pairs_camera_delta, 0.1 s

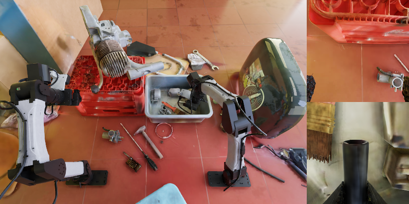R 225 30 1022, -6 50 86, 51 -73 46, 20. L -371 -12 754, 4 8 100, 100 -1 -4, 94. Camera 937, -1 -54 -84

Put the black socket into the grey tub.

R: position x=-6 y=+15 z=+28 rotation rx=+0.9 ry=-2.4 rz=+0.8 grip=-20 | L: position x=+0 y=+0 z=+0 rotation rx=+0.0 ry=+0.0 rz=+0.1
